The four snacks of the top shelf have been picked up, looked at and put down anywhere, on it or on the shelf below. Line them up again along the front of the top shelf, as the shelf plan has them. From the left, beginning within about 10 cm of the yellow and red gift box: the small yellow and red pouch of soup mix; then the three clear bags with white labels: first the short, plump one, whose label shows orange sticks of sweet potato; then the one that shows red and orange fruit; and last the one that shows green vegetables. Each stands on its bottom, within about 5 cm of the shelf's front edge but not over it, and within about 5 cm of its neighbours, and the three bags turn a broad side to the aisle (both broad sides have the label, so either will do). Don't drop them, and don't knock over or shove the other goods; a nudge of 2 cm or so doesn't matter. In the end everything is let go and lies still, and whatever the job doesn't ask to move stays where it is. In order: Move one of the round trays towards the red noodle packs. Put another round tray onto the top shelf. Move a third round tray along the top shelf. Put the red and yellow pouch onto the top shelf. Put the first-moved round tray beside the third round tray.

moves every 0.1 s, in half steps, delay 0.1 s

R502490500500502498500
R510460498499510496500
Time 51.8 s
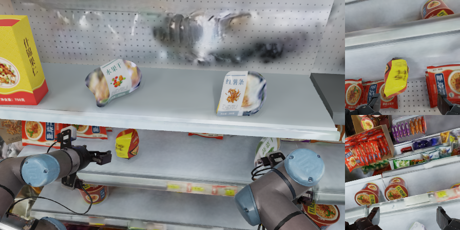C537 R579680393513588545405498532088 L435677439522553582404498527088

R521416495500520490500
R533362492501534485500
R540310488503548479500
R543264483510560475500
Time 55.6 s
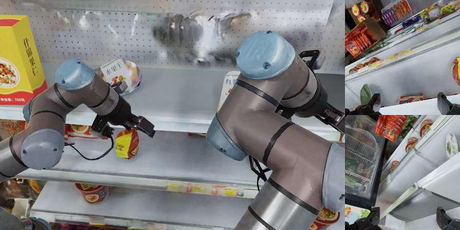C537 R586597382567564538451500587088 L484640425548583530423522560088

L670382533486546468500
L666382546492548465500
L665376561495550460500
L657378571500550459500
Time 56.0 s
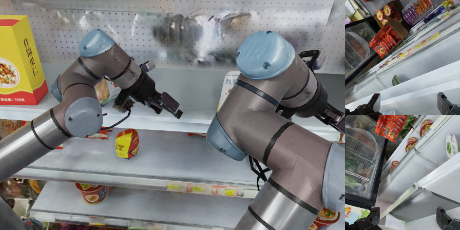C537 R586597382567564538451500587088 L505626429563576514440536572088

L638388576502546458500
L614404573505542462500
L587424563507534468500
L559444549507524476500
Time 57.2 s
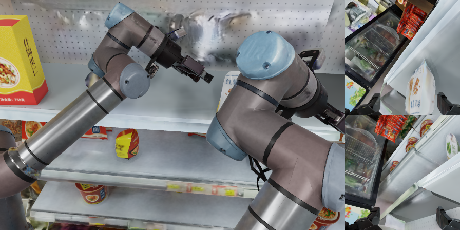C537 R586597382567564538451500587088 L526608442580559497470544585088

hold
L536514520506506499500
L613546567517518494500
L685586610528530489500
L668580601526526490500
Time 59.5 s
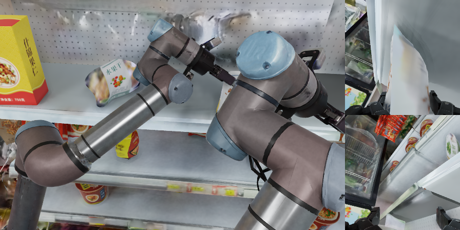C537 R586597382567564538451500587088 L553622458583555493486533593067

L500500500500500500460
L500500500500500500460
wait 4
L500488500
L500476500
L500464500
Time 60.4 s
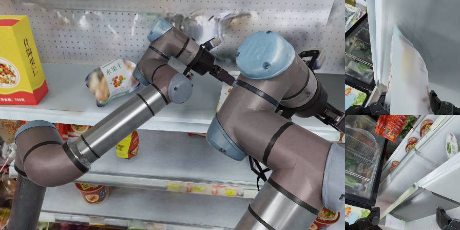C537 R586597382567564538451500587088 L553621458583555493486533593067

L502460501
L502468501
L502478501
L502488501
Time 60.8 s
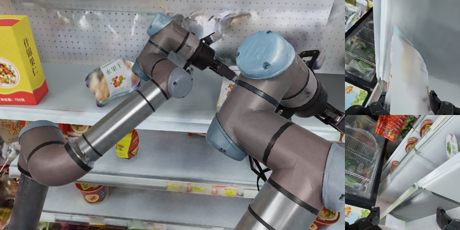C537 R586597382567564538451500587088 L553617458583555493486533593067

L502496501
hold
hold
hold
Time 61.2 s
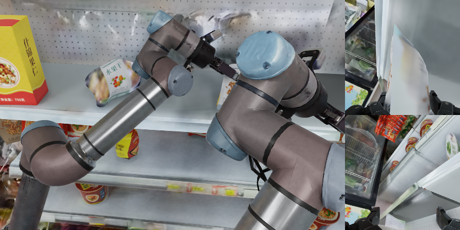C537 R586597382567564538451500587088 L553616458583555493486533593067

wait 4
L499500502500496502490
L497498511499486504490
L490492525498472509490
L483484539498454511490
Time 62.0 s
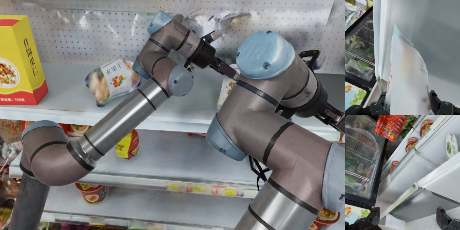C537 R586597382567564538451500587088 L553617460583556496483533593067

L470470555497438511490
L458456566498422507490
L444444575497412503490
L432432578498408499490
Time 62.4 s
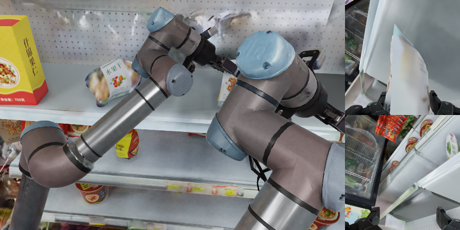C537 R586597382567564538451500587088 L550614467578560517457533584067

L423424574499408494490
L421422566502416489490
L426426553501428487490
L440440539503446489490
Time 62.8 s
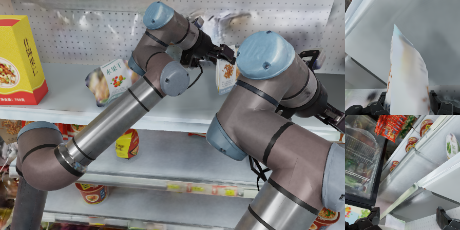C537 R586597382567564538451500587088 L541606476568559544430534562067

L458456522502464491490
L474472512501480494490
L484482504501490496490
L492488500
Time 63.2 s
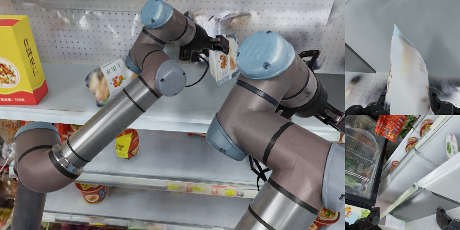C537 R586597382567564538451500587088 L537602479562556554422536552067

L496492499
L498494499
L500496498
hold
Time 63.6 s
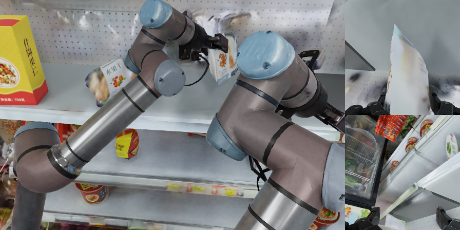C537 R586597382567564538451500587088 L536601479562556555422537551067

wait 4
L501508504499496502490
L503530512497482505490
L506560523496464507490
L508590533496446509490
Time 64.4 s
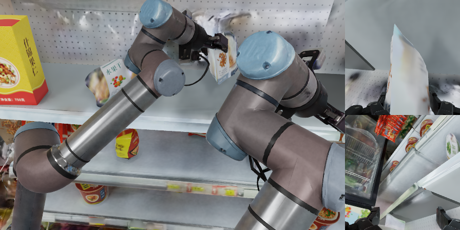C537 R586597382567564538451500587088 L536601479560556557420536548067

L507610537500432510490
L504612534506424509490
L500600527514424507490
L500582516517432504490
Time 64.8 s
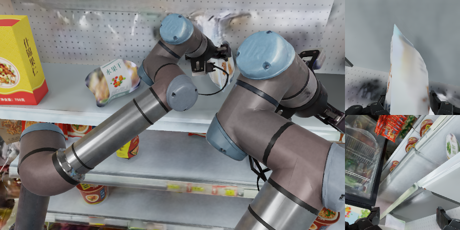C537 R586597382567564538451500587088 L536614483539558571409533523067

L498558509517448504490
L499538504513466503490
L500524502509480502490
L502514501504490501490
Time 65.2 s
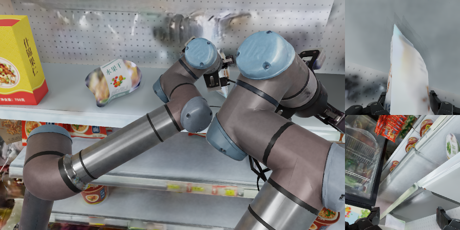C537 R586597382567564538451500587088 L536620484523553581405531506067

L502510501502494501490
L502508501
L502508501
L502506501
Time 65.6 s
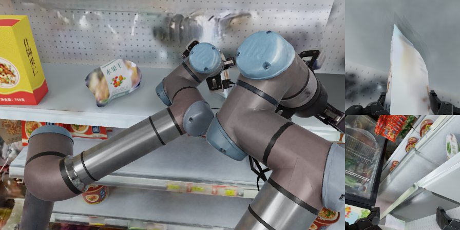C537 R586597382567564538451500587088 L536621485521553583405531504067

L502504501
hold
hold
hold
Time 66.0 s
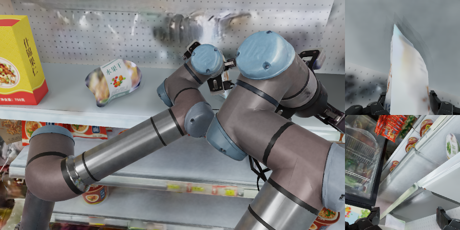C537 R586597382567564538451500587088 L537622485520553583405530504067

hold
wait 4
L498500500500500500520
L498500500500500500520
L498500500500500500520
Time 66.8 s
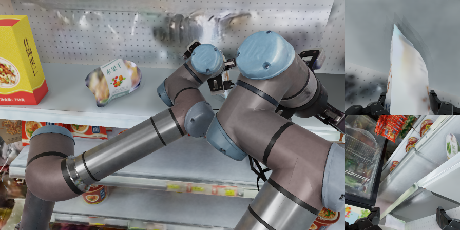C537 R586597382567564538451500587088 L537621485521553582405530504067

L498500500500500500520
L498500500500500500519
hold
hold
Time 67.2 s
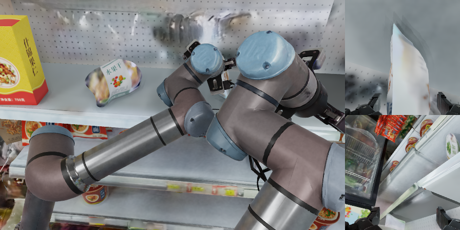C537 R586597382567564538451500587088 L536621485521553583405531504087

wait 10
L512504481500502500500
L539514431504510501500
L575530358509522502500
L603546280513532501500
L589542306511530502500
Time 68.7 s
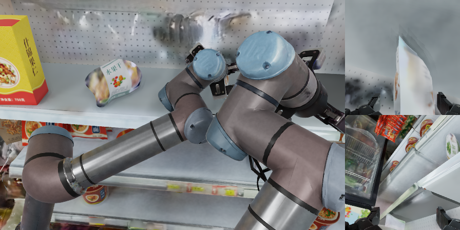C537 R586597382567564538451500587088 L542623475525551582405530510087

L590554258513536503500
L579566230515540503500
L558554278513532501500
L544562265515534501500
